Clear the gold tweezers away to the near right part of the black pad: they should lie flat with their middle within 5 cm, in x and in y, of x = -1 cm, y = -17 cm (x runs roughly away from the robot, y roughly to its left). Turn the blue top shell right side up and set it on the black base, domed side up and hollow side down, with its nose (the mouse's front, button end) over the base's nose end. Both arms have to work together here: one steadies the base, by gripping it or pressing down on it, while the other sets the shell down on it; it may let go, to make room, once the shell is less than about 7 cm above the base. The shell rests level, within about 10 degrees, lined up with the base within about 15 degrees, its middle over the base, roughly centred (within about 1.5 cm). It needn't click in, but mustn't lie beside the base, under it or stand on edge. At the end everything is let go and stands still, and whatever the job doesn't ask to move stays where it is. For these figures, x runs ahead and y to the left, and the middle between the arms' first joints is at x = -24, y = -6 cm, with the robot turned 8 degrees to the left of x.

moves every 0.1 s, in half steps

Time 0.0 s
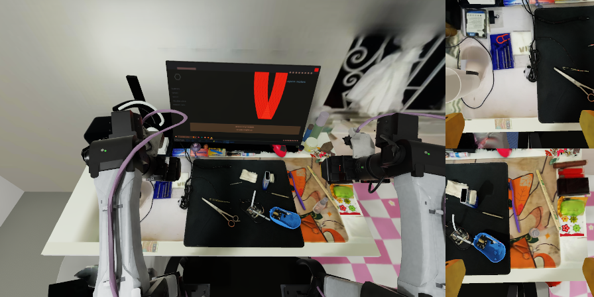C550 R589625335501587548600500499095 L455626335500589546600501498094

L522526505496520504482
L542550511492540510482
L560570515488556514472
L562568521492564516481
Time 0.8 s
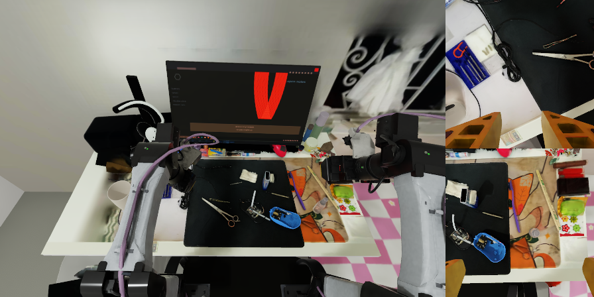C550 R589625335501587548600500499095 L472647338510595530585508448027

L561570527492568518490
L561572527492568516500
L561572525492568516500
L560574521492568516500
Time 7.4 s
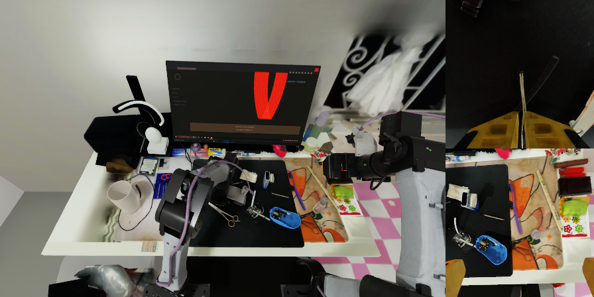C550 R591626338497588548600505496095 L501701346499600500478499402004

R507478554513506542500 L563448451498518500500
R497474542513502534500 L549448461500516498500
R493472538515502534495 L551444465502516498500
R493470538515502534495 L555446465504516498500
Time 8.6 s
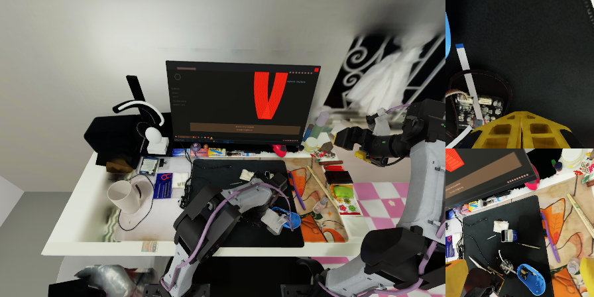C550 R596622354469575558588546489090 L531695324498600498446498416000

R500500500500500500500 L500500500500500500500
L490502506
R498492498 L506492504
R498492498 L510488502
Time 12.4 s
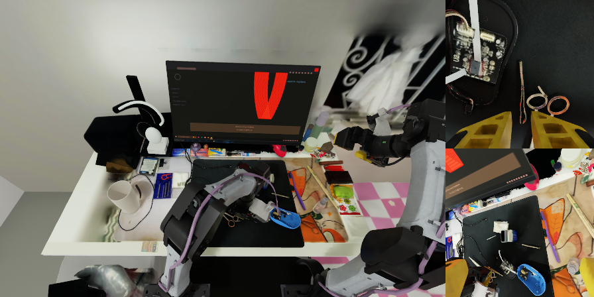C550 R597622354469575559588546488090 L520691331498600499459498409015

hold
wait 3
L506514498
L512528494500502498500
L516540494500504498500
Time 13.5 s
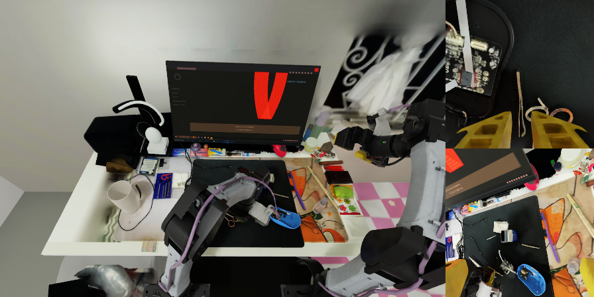C550 R597622354469575559588546488090 L521696330499600500458500409015

L514542496
L512540496
L512538498
L512540498
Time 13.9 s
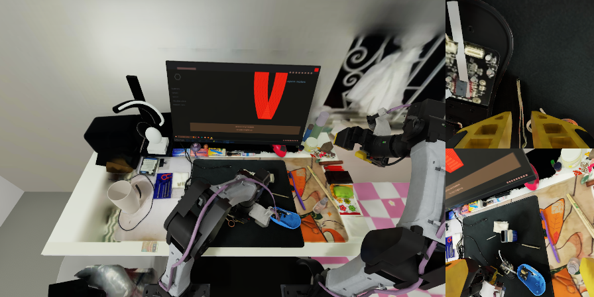C550 R597622354469575559588546488090 L521699330499600500458500409015

L510536496
L510530496498500500495
L510524496498500500495
L510522496498500500493
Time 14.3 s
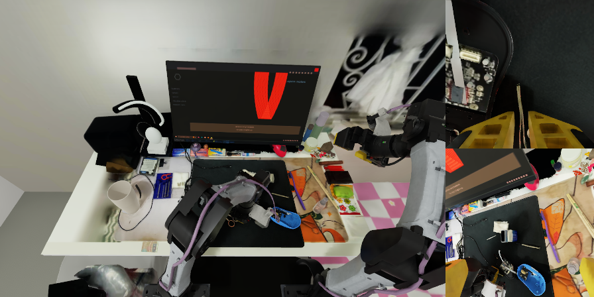C550 R597622354469575559588546488090 L521700330499600501457500409010

L508522496498500500495
L508522496498500502495
L506520494
L504520494
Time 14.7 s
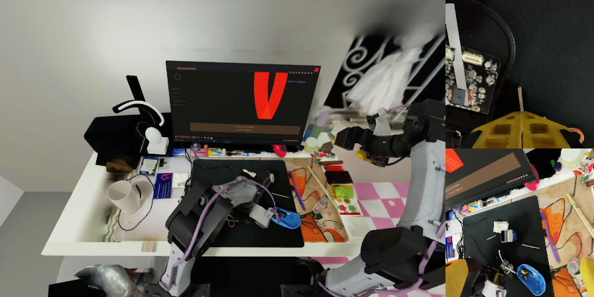C550 R597622354469575559588546488090 L522700330499600501458501409000

L504518494
L504518494
L504518494
L504518494
L504518494
L504518494
L504518494
L504518494
L502518494
L502518494
L502518494
L502518494
L502518494
L502518494
L502520494
L502520494
L502504498
L504490500
L508484498494500500515
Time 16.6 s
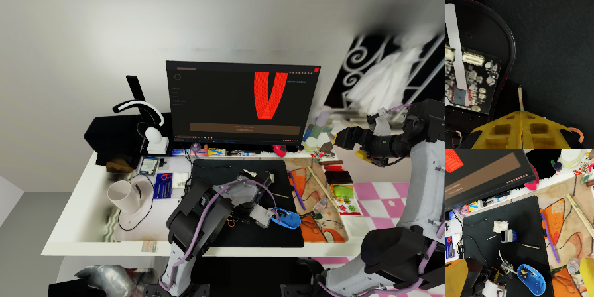C550 R597622354469575559588546488090 L522700330498600501458500409002

L512480494496500498515
L516484490496500498510
L516488488
L516490492
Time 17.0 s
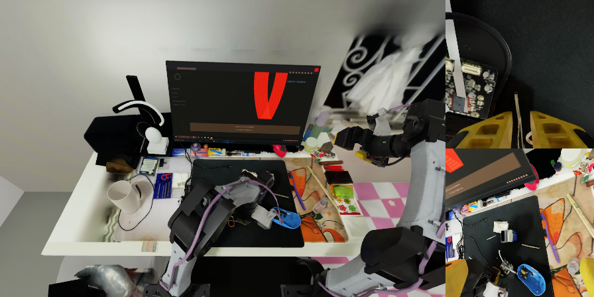C550 R597622354469575559588546488090 L523700329498600500457499410014

L512494496
L508498500
L506498502
L506496502
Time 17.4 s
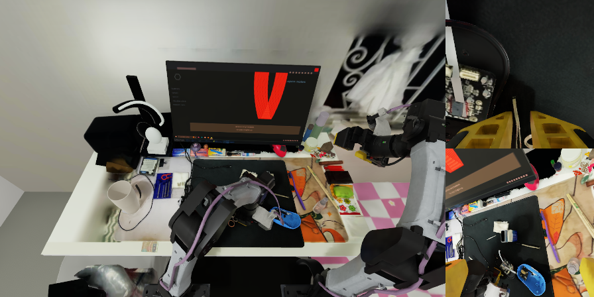C550 R597622354469575559588546488090 L524700328498600499457499410014

L506494502
L506496502
L506496502
L506494502
L506496502
L506496502
L504496504
L502496504
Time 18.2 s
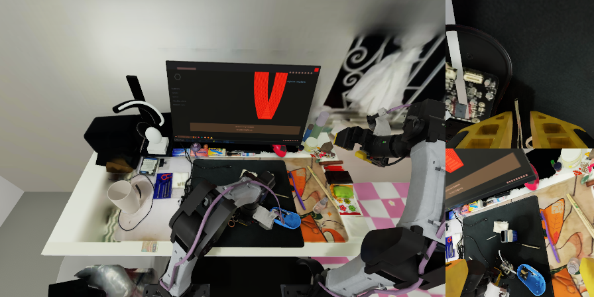C550 R597622354469575559588546488090 L524700328499600499457499409014

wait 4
L498504498
L498508498
L496512498
L496516498
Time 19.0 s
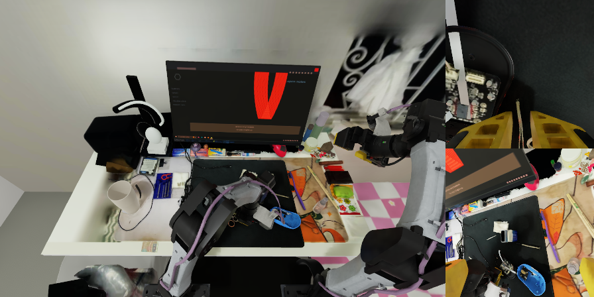C550 R597622354469575559588546488090 L525700329499600499457499410014

L496516498
L496518496
L494518496502500500495
L494516496500500502495
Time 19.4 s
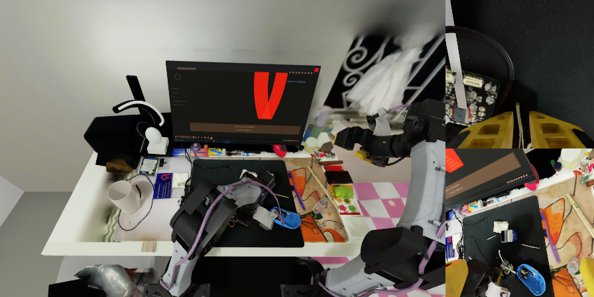C550 R597622354469575559588546488090 L525701328499600499457499409011

L496512498500500500493
L496510498502500500494
L498506498502500500495
L498506498
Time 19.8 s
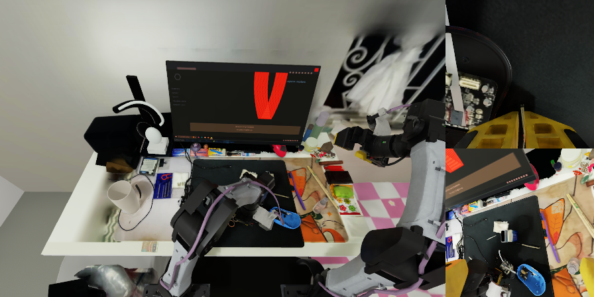C550 R597622354469575559588546488090 L524702328499600499457498409004

L496506500
L496506498
L496506498500500502504
L496506498
L494506498
L496506498
L496506498
L496506496
L494506498
L494506496
L494506496
L496506496
L496506498
L496506498
L496506498
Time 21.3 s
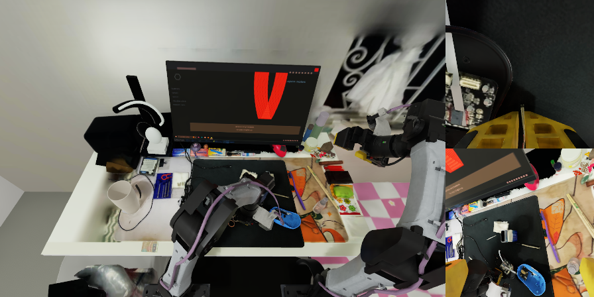C550 R597622354469575559588546488090 L524702328499600499458499409004

L498490500
L502474504
L512454504
L518434502
L536426491
L543428477
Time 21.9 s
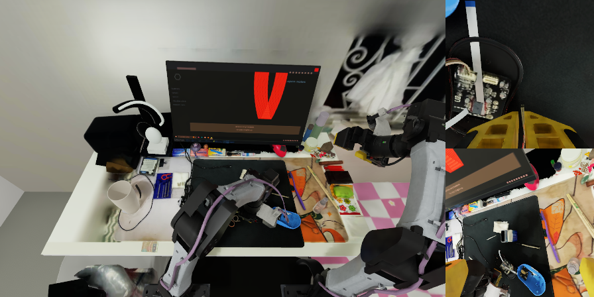C550 R597622354469575559588546488090 L528696328499600499457499410004

L553440459500508502500
L561452451500516502500
L543464461500514502500
L545478461500514502500
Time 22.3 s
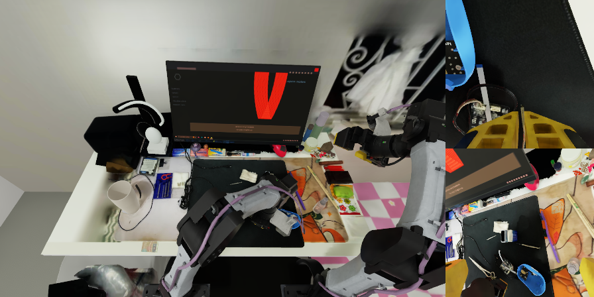C550 R597622354469575559588546488090 L538691321500600500449500414004

L547490457500516502500
L545494461500514502500
L555500457500518500500
L561504459502520500500
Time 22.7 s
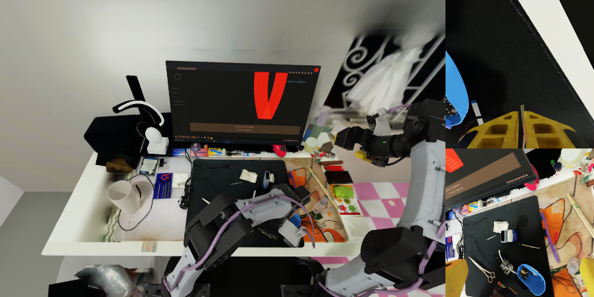C550 R597622354469575559588546488090 L544693315498600499443498418004

L547500475502516500500
L544506479502518498500
L540510487502520496500
L536514493504516496500
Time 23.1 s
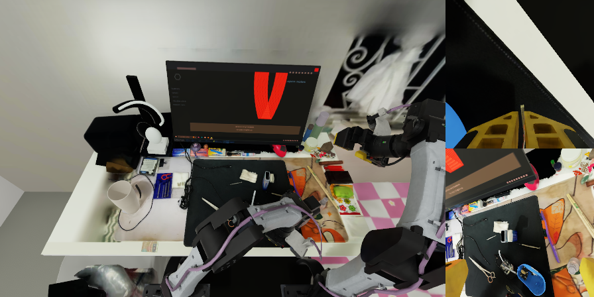C550 R597622354469575559588546488090 L549696309497600498436496423004

L532518497504512496500
L528510499504510494500
L520508506504506496500
L514504506502506496500
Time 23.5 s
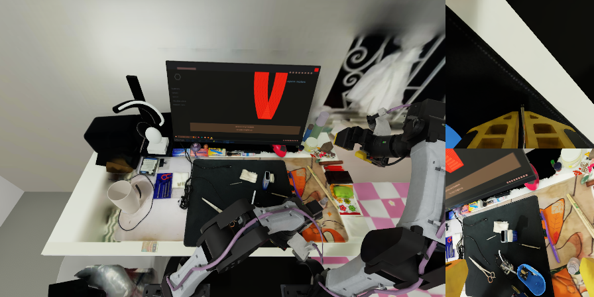C550 R597622354469575559588546488090 L552700308498600499433498425004

L508504504
L506504504
L504502502
L504502502500504500514
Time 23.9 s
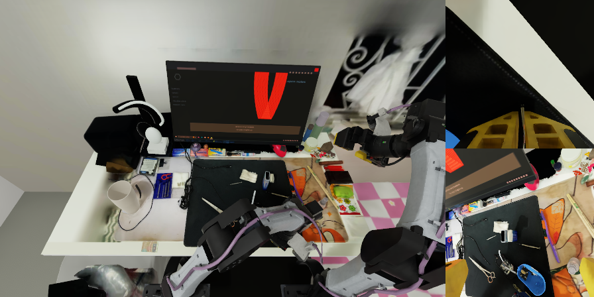C550 R597622354469575559588546488090 L553702309499600499433499426006

L502498500500504500512
L502498500500504500508
hold
hold
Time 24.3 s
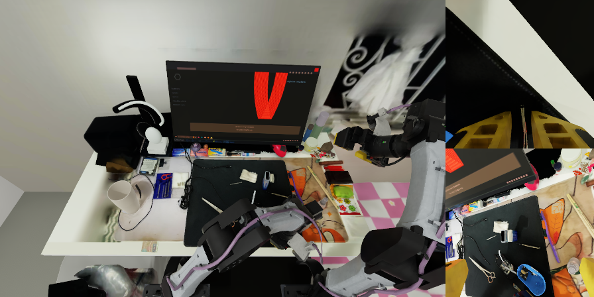C550 R597622354469575559588546488090 L553702309499600499433499426016

hold
hold
hold
L504478502
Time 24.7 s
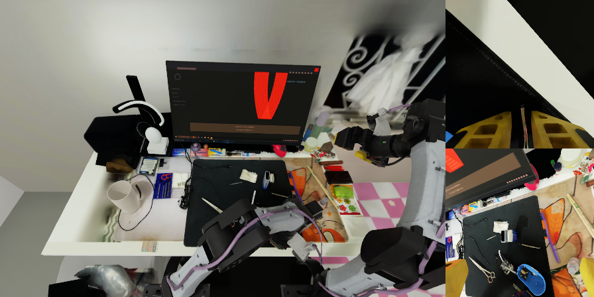C550 R597622354469575559588546488090 L553702309499600500432499427016

L506458504
L510436512500496500500
L512422520
L509418538500490502518
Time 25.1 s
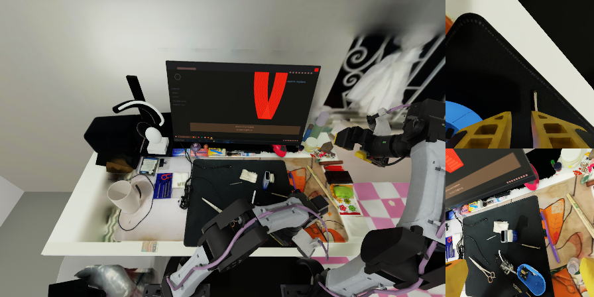C550 R597622354469575559588546488090 L557694311501600501432501427020

L501422550498488504518
L494434566498482506528
L486446574496482508519
L483464562494484510528
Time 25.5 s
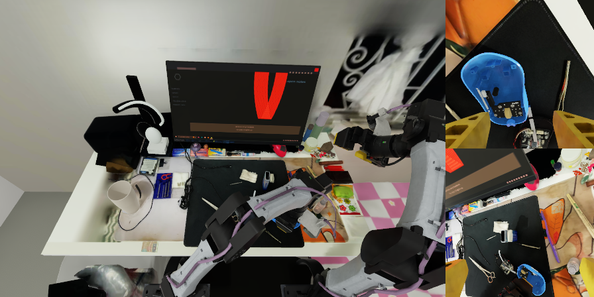C550 R597622354469575559588546488090 L560683323503600502438503422055

L483478546494486510519
L483490528494488510510
L484502514496490508518
L488506510498490506518
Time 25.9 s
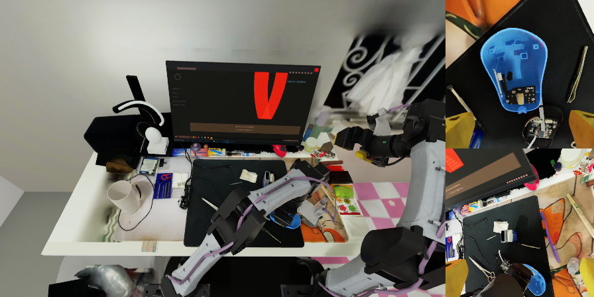C550 R597622354469575559588546488090 L559683328500600500441500419082

L490510510498490504510
L492512512498490502500
L492508510500490502500
L494508508500490500500
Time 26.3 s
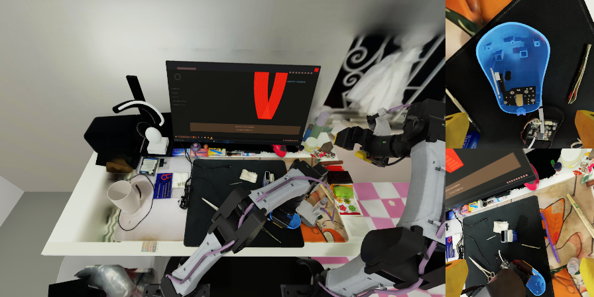C550 R597622354469575559588546488090 L559685329499600499442498418087

L496510506502490500500
L496512506500490500500
L498506506502490500500
L498502508502492500500
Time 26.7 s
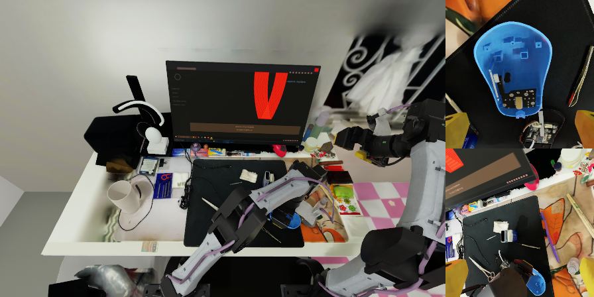C550 R597622354469575559588546488090 L558686328498600499443498418087

L498502506502492500500
L496502506500492500500
L496502506500492500500
L496502504500494500500
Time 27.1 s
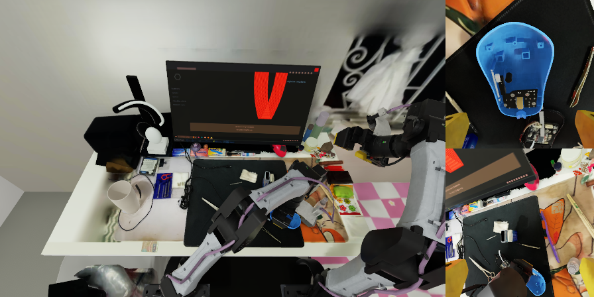C550 R597622354469575559588546488090 L559686329499600499444499417087

L496502504
L496502502
hold
hold
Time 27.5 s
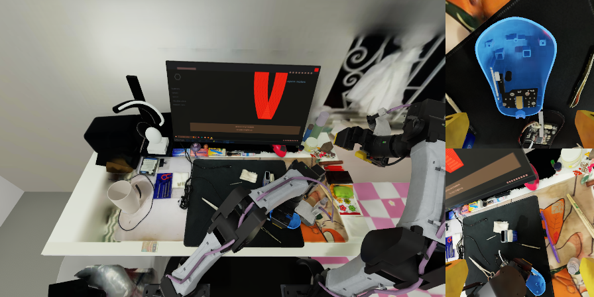C550 R597622354469575559588546488090 L558687329499600499446498416087

L500496502
L500496500
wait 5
L496514504
L490532508500498500500
L492528510
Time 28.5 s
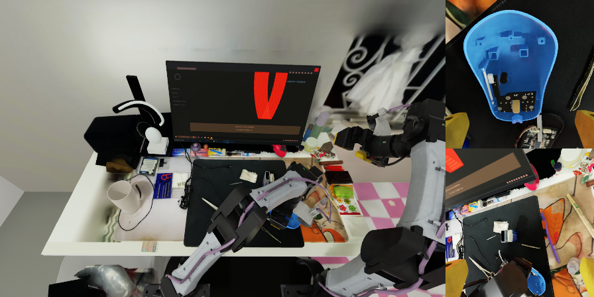C550 R597622354469575559588546488090 L557689329497600498447497416087

L496524514
L502522514504500496500
L500526510
L500524508
